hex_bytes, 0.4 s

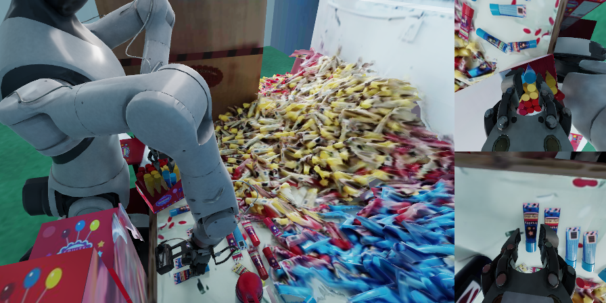R -106 704 356, -33 94 -11, -31 0 95, 37. L -226 583 656, 16 92 -36, -90 -1 -43, 23. Camera 735, 0 60 80, 100 0 0

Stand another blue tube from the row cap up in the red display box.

7F07FA887800800800B167C07FA8A3800800800E70
